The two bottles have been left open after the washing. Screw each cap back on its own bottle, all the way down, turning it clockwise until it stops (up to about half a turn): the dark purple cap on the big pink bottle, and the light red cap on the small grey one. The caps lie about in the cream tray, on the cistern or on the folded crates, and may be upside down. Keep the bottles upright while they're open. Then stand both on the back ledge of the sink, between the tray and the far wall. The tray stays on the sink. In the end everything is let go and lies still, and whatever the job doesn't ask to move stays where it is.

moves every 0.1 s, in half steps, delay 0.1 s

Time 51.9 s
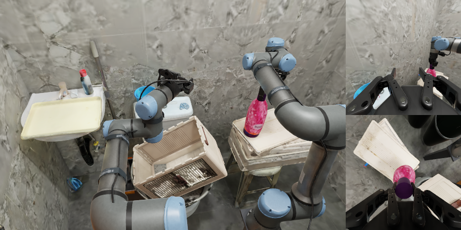C542 R623709515502600493451495413044 L513651478547515587588501452070

R494438499 L572496526505502496500
R492428499 L575496526505502496500
R472422496 L571496524
R458424491 L564496522505500496500
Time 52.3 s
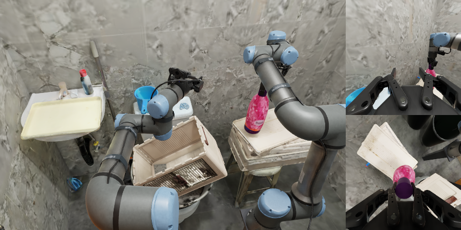C542 R621697515502600493451495413044 L527650482549512586587500451070

R429430486 L538496514
R416436481503500500490 L515500506
R399440476 L500498500
R395442474506500501490
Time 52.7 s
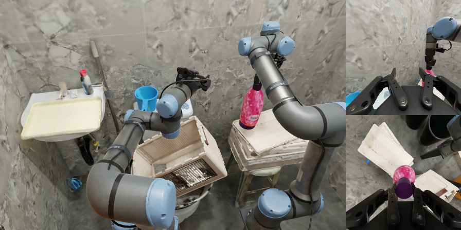C542 R607687512503600493452496413044 L531650484549510587587500451070

R392444474
R393444475
R395444474
R393444475503500500490
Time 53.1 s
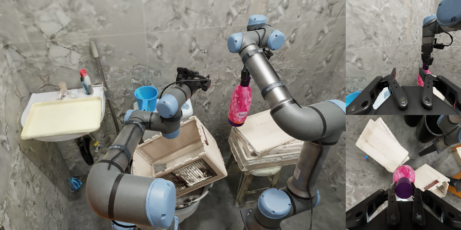C542 R588677507503600495452497413044 L531650484549510587587500451070

R393448475
R392448476503500500490
R393448475
R391448475504500502490
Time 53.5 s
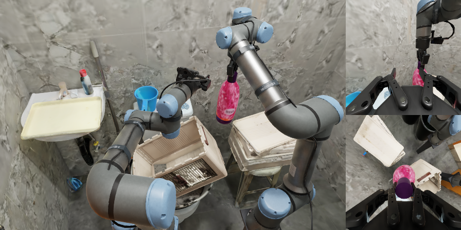C542 R568668503503600496452498412044 L531650484549510587587500451070

R393448475
R393450475
R403452478503500500490
R409456479
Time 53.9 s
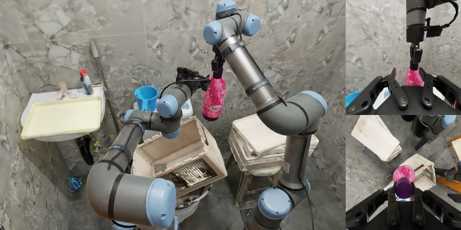C542 R549659498502600497452499412044 L531650484549510587587500451070

R430466483
R443472488
R472484493
R486490498
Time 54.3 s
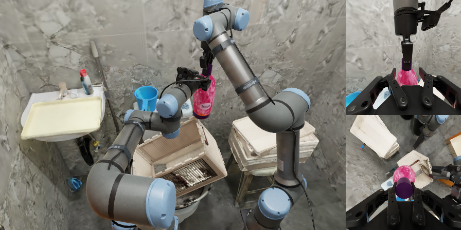C542 R538654496502600498452500412044 L531650484549510587587500451070

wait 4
L504500509
L509502518
L514504532
L518506537
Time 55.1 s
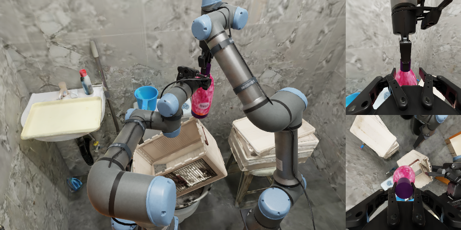C542 R538654496502600498452500412044 L533650487549510587587500451070

L521506544
L523506548
L521506547
L520506543
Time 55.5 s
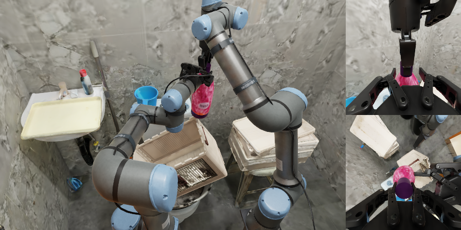C542 R538654496502600498452500412044 L537651495549510587587500451070

L514506532
L512506526
L508504514498500501460
L503504508498500501460
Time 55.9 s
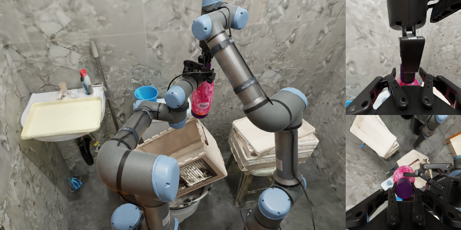C542 R538654496502600498452500412044 L539651500549510587587500451069

L501502502498500501460
L500502500500500500460
L500502500500500500460
L498502501500500500460
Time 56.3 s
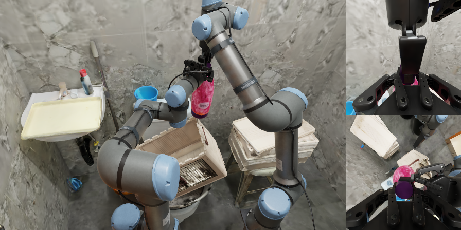C542 R538654496502600498452500412044 L539651500549511587587500451043

L498504501500500500460
hold
hold
hold
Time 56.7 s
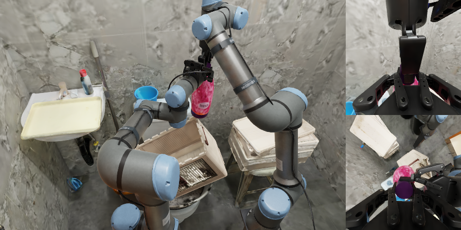C542 R538654496502600498452500412044 L539651499549510587587500451043

hold
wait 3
R502502499502500499517
R502502499502500499517
R502500499500500500517
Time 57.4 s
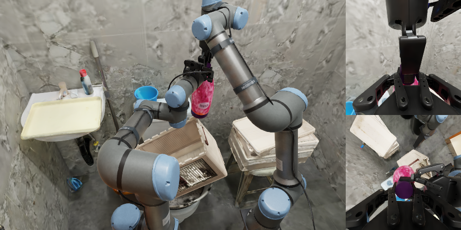C542 R538654496503600499452500412050 L539652500549511587587500451043

R500500500500500500511
R500504503 L502494499
R500506503 L502494499
L502494499
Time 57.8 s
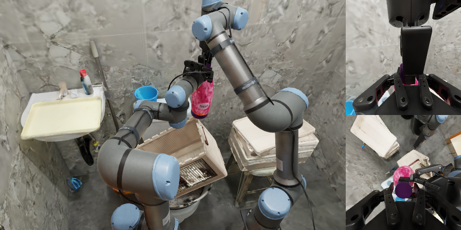C542 R538654496502600499452500412060 L539652500548511587587500451043

L502494499
L502496499
hold
hold
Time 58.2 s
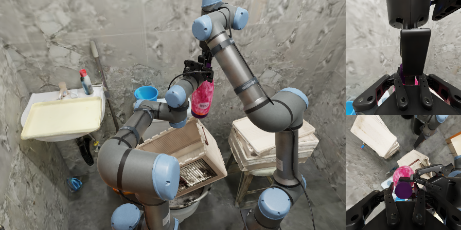C542 R538654496502600499452500412060 L539652500549511587587500451043

R500490500
R500480500501500504500
R500460500504500509500
R503450500506500511500
R522438496507500512500 L493498500
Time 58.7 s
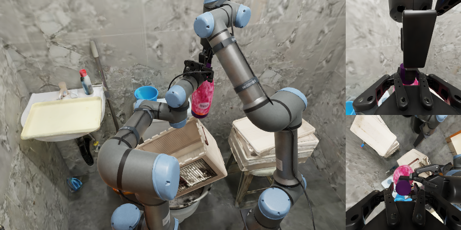C542 R538648496498600502452500412060 L539652500549511587587500451043

R541440491507500512500 L488498501
R577456479504500509500 L465496504500496500490
R603466470505500506500 L449500506498492501490
R634486461 L419496509498488501490
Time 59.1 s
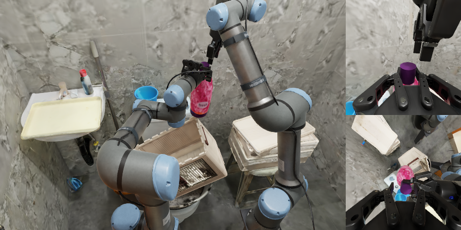C542 R550639493492600505452500412060 L534650500547510588588500453043

R647494459 L403494511498488501490
R659498455 L384488510500486500490
R659498455 L382486509500486500490
R649498458 L380482508500484500490
